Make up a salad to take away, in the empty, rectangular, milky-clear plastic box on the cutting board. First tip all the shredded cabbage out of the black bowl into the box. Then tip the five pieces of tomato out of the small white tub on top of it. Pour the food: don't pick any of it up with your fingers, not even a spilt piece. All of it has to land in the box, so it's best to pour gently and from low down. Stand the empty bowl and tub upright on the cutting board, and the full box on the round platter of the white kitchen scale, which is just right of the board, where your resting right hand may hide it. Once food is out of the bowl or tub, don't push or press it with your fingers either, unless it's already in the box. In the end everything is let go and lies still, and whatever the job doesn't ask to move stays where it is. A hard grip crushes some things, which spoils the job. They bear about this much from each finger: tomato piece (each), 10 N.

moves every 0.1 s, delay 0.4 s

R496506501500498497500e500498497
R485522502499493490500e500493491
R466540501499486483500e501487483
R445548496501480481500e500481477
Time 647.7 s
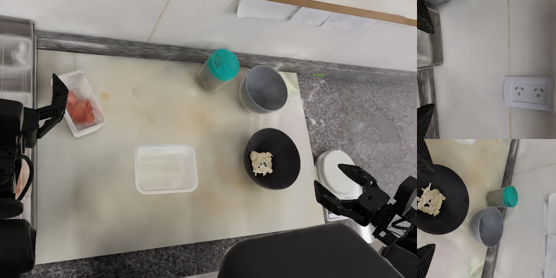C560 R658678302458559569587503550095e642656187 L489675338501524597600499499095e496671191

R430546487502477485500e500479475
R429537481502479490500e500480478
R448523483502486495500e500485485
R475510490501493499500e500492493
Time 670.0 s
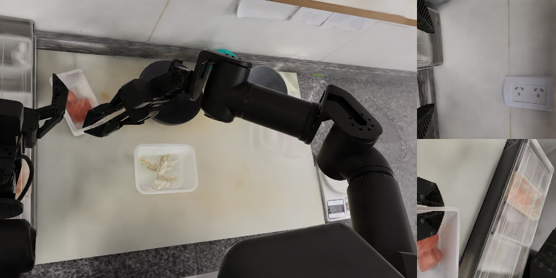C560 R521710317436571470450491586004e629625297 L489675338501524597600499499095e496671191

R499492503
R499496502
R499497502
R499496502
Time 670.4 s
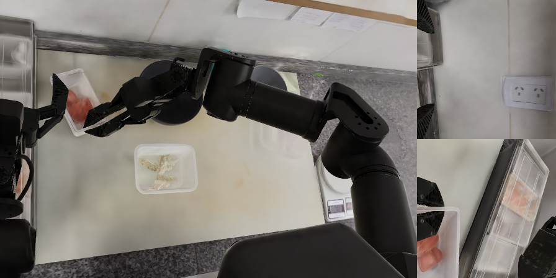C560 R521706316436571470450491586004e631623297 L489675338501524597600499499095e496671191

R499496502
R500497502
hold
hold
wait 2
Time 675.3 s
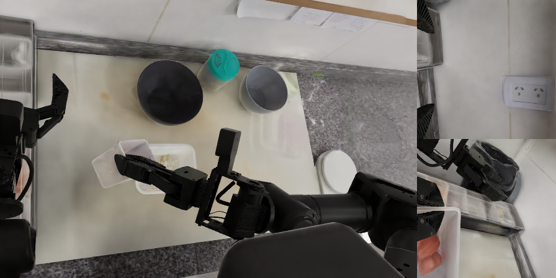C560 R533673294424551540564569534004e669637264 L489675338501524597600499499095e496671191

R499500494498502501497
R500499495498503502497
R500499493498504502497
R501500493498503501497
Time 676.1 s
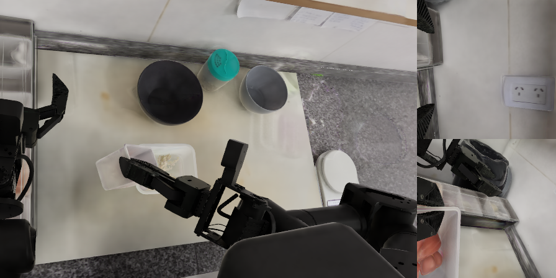C560 R535672292427550547565572524004e668641261 L489675338501524597600499499095e496671191

R498500497
R499501498
R499500499
hold
hold
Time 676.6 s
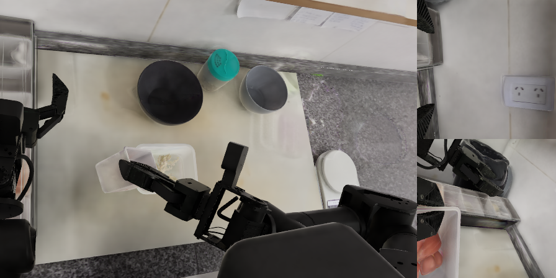C560 R535672291427551546565572523004e668641261 L489675338501524597600499499095e496671191

hold
R502500500499500503497
R505500501498500505497
R512503504496500508497
R515502505495499511497
R518505508496501510497
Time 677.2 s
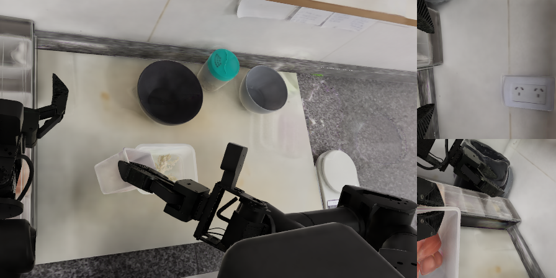C560 R534671291426550546564573523004e669641260 L489675338501524597600499499095e496671191

R518506508496501509497
R516507506495501510497
R516507508496501509497
R516508507496501509497
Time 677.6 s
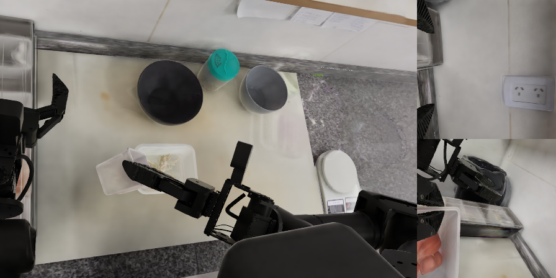C560 R537670291419541542552583520004e675636256 L489675338501524597600499499095e496671191

R516507507496501509497
R516508506496501509497
R515508507496500509497
R515508507496500509497
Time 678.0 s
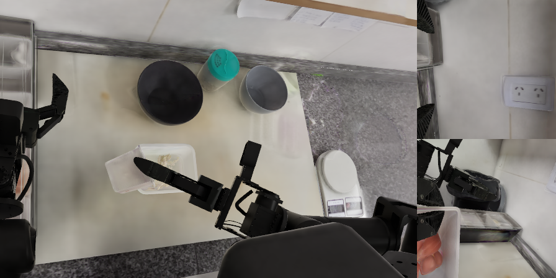C560 R542671293413528540536592514004e680629252 L489675338501524597600499499095e496671191

R516507508497501509497
R516505507496501509497
R516504506496500509497
R515502507497500509497
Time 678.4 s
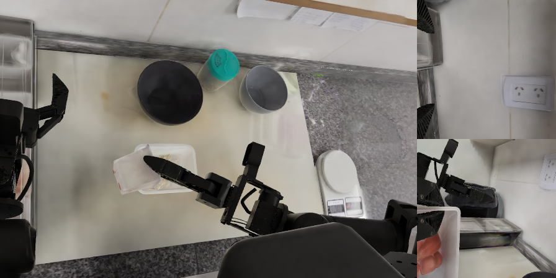C560 R547673295410519538524597509004e682626250 L489675338501524597600499499095e496671191

R516502508496501509497
R515501507496501510497
R515502507496501510497
R515503507496500509497
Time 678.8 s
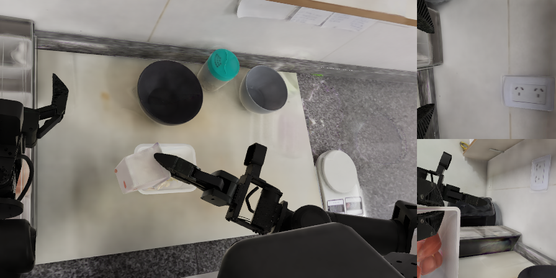C560 R553674297408506538507600503004e683625249 L489675338501524597600499499095e496671191

R514503507496500510497
R514503508497501510497
R513503507497500510497
R513504506496500510497
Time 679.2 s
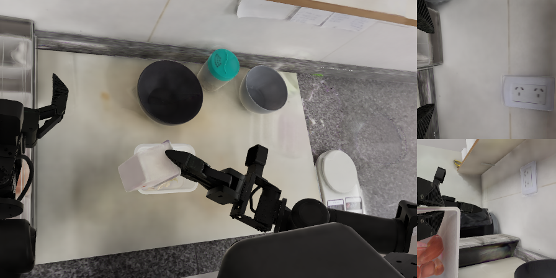C560 R558673299408494538492600496004e683625249 L489675338501524597600499499095e496671191

R512505506496500509497
R508504504497500505497
R507504504498501505497
R508503505498501507497
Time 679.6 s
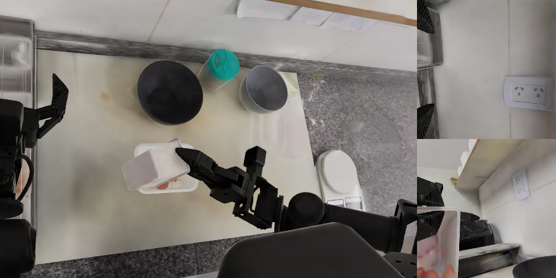C560 R563674301409483538479597492004e682627250 L489675338501524597600499499095e496671191

R508505504497500507497
R507502503497500505497
R506499503498500504497
R504493502
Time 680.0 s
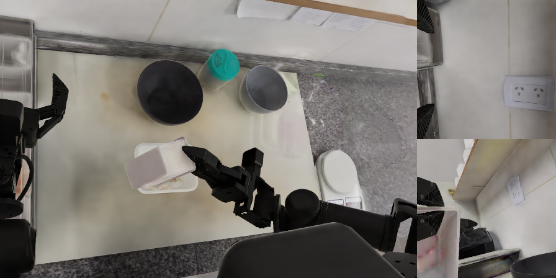C560 R567675303412475540468594488004e680630251 L489675338501524597600499499095e496671191

R502490502
R501487502
R502486503
R502489502
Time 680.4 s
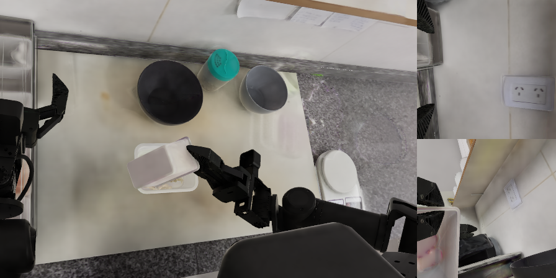C560 R569675303413471540462591485004e679632251 L489675338501524597600499499095e496671191

R502491502
R501495502
R501497502
R501499502
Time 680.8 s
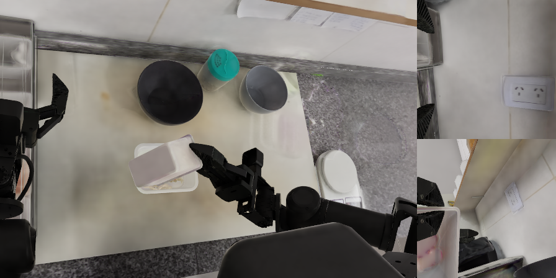C560 R569670303413471540462591485004e681629251 L489675338501524597600499499095e496671191

R502499502
R502499502
hold
hold
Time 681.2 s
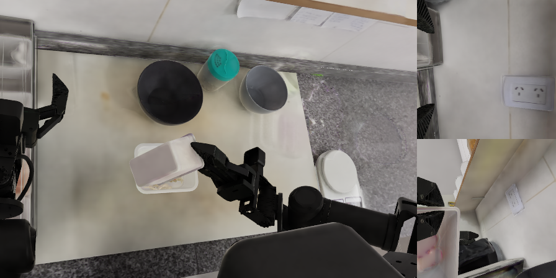C560 R569669303413471540462591485004e681628251 L489675338501524597600499499095e496671191

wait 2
R499500499e499501501
R495499497502498500497e498502502
R489498492506496499497e496504504
R483497489509493499497e494506507
R479496486511491498497e493507510
R475496483514490497497e491507512
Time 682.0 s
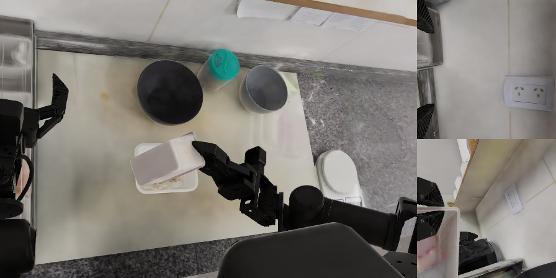C560 R569668303413471540462592486004e681628251 L489675338501524597600499499095e496671191

R473496480517489497497e490507514
R471497477519487497497e488508517
R470499476522486497497e486507520
R470501475524486497497e484506522
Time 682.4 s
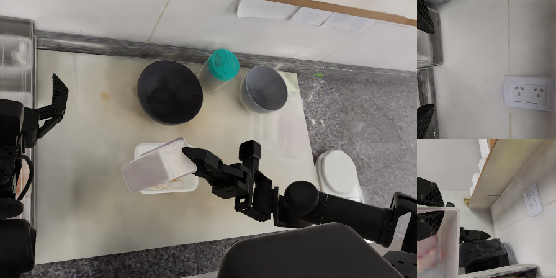C560 R561667297408468524467594497004e678630255 L489675338501524597600499499095e496671191

R471504474526485496497e483504523
R473507473528484496497e482503524
R475510475529483496497e480501526
R477514477530483496497e479499527
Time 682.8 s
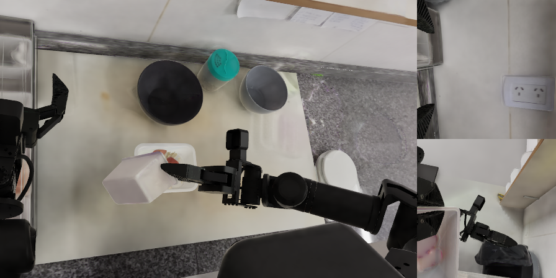C560 R550667286405470496470593520004e674633262 L489675338501524597600499499095e496671191

R480517481532483496497e478496527
R483519485533483497497e478494527
R485521490533483497497e477492527
R488523495532483497497e476489527
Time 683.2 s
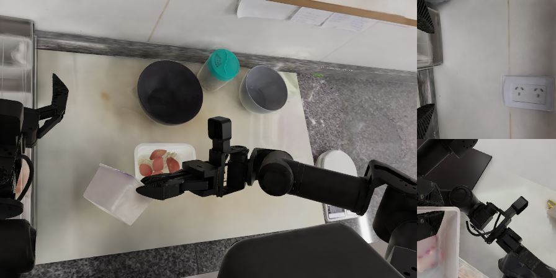C560 R542671276407483467468583546004e668633270 L489675338501524597600499499095e496671191

R491524500532483497497e476487526
R493525505532484498497e477486524
R494523510531484498497e477485522
R496522514529484498497e478484520
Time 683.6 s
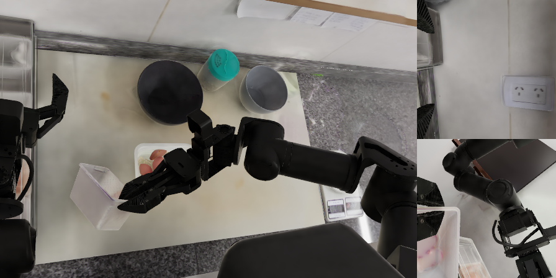C560 R536681270420513442456554572004e658630281 L489675338501524597600499499095e496671191

R496518518527485498497e479484518
R497517519525487498497e481484516
R498514520523488498497e483484513
R499511519520489498497e485485511
